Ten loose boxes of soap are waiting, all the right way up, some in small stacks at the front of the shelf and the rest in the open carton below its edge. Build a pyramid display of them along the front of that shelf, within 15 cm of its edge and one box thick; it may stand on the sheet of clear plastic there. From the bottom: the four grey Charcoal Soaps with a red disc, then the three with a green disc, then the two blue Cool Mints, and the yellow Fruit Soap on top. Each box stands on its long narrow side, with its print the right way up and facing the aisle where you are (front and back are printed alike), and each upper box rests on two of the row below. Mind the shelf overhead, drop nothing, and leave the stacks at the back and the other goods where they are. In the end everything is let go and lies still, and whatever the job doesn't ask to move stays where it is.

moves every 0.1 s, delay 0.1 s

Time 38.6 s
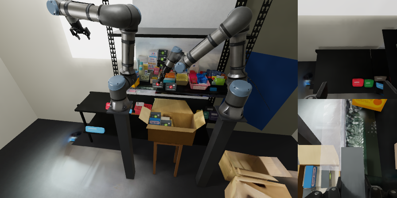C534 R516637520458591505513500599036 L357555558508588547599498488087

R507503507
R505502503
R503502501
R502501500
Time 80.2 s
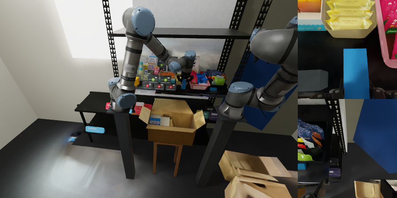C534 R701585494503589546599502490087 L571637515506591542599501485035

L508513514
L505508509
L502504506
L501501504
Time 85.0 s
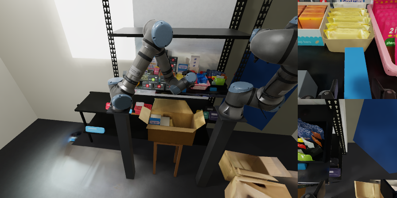C534 R701585494503589546599502490087 L574647518509563577599500488058

hold
L500500499501500500460
L500500500500500500465
L500500500500500500465
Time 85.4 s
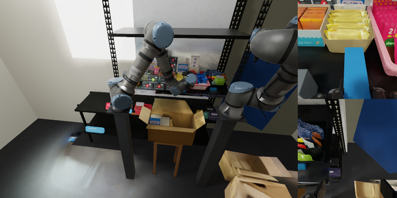C534 R701585494503589546599502490087 L574646518509561578599500488035

L500500500500500500465
hold
L496479499500505500490
L492458498500511500490
L476429491501530500490
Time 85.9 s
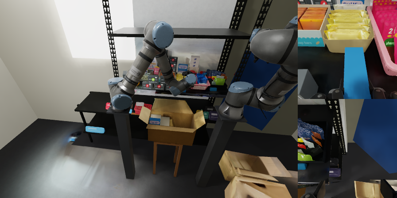C534 R701585494503589546599502490087 L573646518510561578599501487035

L461406486503548499490
L448399482503560499490
L440398478504568499490
L438411484503565498490
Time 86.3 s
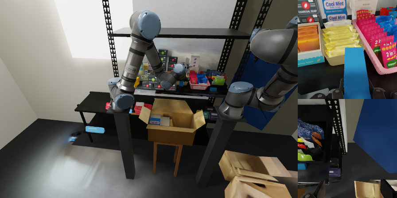C534 R701585494503589546599502490087 L566627516534563570590500456035

L439426489503560497490
L438443500503554496490
L436456510503550495490
L437470516502544495490
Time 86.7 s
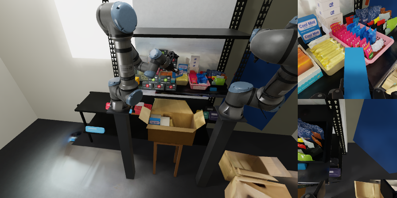C534 R701585494503589546599502490087 L551610514564563545558501418035

L438480520502540495490
L441487520501535495490
L444492518501531496490
L445494517501530496490
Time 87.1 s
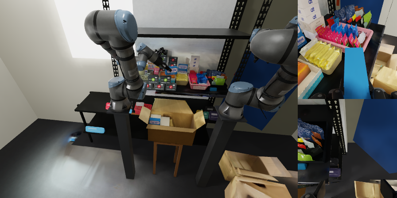C534 R701585494503589546599502490087 L537606518575562521527500404035

L444495515501529496490
L447497512501527497490
L450497510500526497490
L459498508500521498490
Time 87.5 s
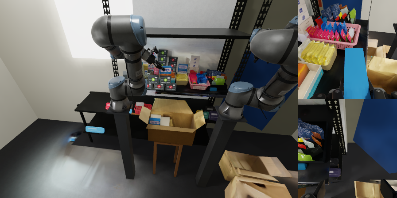C534 R701585494503589546599502490087 L526606521579561504505500400035

L468499506500516498490
L478502504500511499490
L485504503500507500490
L491503502500504500490
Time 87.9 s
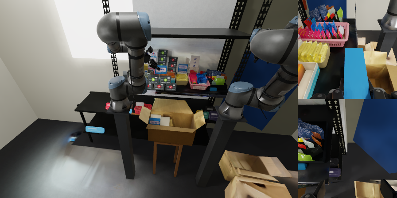C534 R701585494503589546599502490087 L517606523580560492490500401035

L494502502
L497501501
L498500501
hold
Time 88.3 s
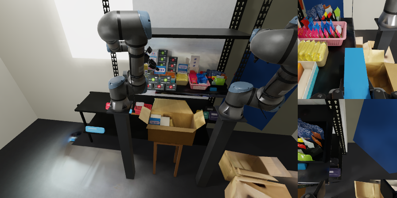C534 R701585494503589546599502490087 L516607523579560490487500401035

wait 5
L500506500
L500511500
L500516500
L501520499
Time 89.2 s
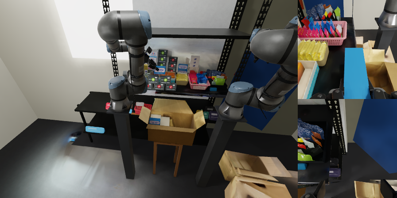C534 R701585494503589546599502490087 L515608523579560490487500401035

L501518499
L501515499
L501511499
L501507499
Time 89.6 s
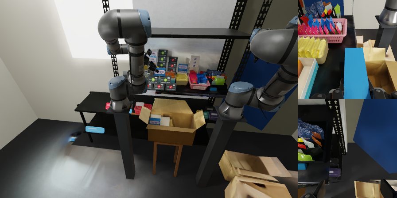C534 R701585494503589546599502490087 L515612523579560490487500401035

L501504499500500500523
L501503499500500500523
L501502499500500500523
L500501499500500500523
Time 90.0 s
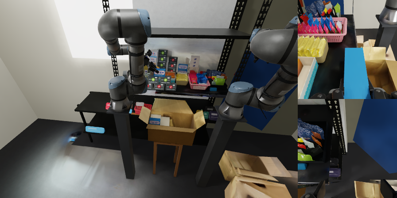C534 R701585494503589546599502490087 L515613523579560490487500401036

L500501499500500500521
L500500499500500500506
hold
hold
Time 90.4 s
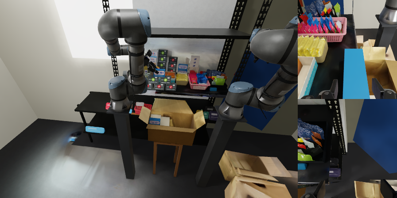C534 R701585494503589546599502490087 L515613523579560490487500401058

hold
L480492503
L460485505
L448482507
L442482508500498501500
L454496508501488509500
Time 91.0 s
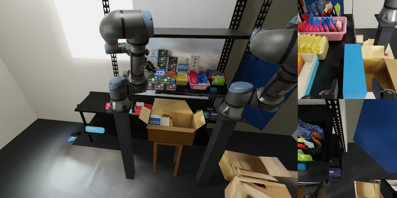C534 R701585494503589546599502490087 L508611524579560490488500401058

L468511508503479517500
L463524510502465524500
L454532512501454529500
L437532515499444531500
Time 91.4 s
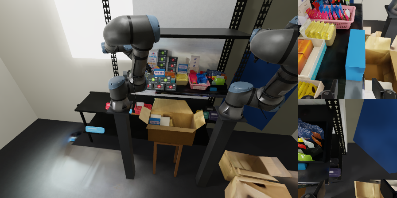C534 R701585494503589546599502490087 L498612526572569502502501400058

L423531516496436533500
L415529515493433532500
L411528513490432530500
L416528510488436526500
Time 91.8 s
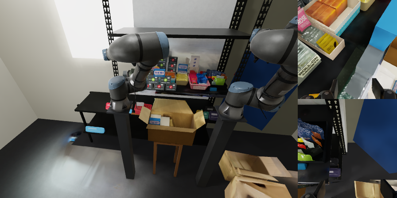C534 R701585494503589546599502490087 L482620529542586527549504413058

L423528508487441523500
L440525506488454517500
L455523505489464512500
L472520506492477508500
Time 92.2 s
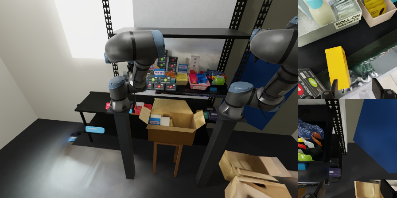C534 R701585494503589546599502490087 L463627530510595530583509445058

L484518507494486504500
L492513506497492502500
L496508505498496501500
L498505503
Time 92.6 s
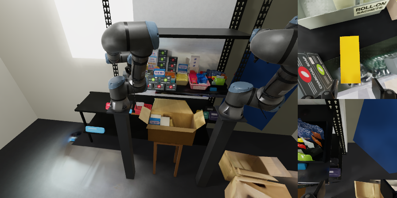C534 R701585494503589546599502490087 L458632531501597525590510457058

L499503502
hold
hold
hold
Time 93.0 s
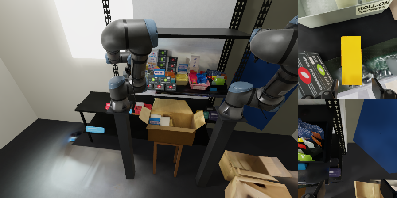C534 R701585494503589546599502490087 L458633532501597524590510458058

hold
hold
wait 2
L504517510
L507535519
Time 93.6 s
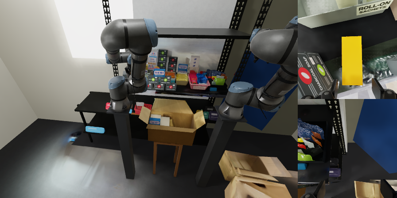C534 R701585494503589546599502490087 L458633532500597524590510459058

L508543524
L508546524
L506537519
L505527514
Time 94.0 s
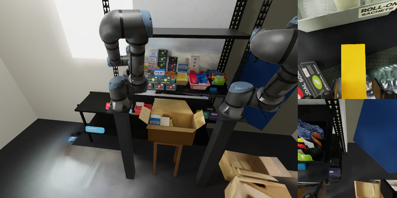C534 R701585494503589546599502490087 L459641538500597525590510459058

L503519509
L503514507
L502509504500500500460
L501505502500500500460
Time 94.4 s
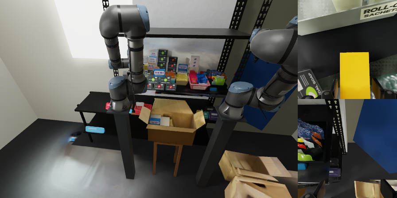C534 R701585494503589546599502490087 L460646541500597525590510459058

L501503500500500500460
hold
L500501499500500500460
L500501499500500500460
